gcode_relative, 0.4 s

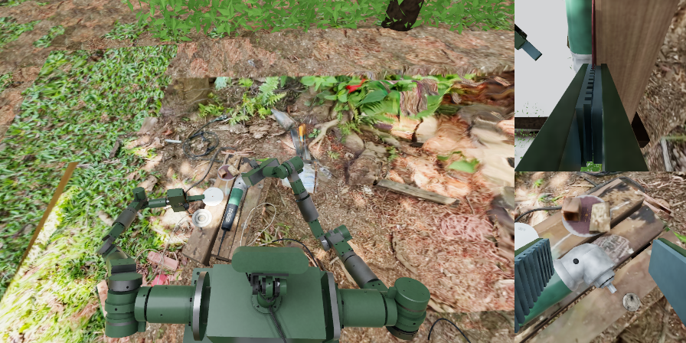R 614 60 161, 52 43 -74, 65 -76 1, 64. L 562 292 1, 17 -98 0, 0 0 -100, 1. Camera -158 40 1267, 57 -1 -82, 1 -100 2

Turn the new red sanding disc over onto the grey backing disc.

T1 G91 G1 X0.0 Y0.0 Z0.0 A0.0 B0.0 C0.0 S64.2
T2 G91 G1 X-13.1 Y6.0 Z35.3 A-3.3 B-0.6 C-2.0 S0.0
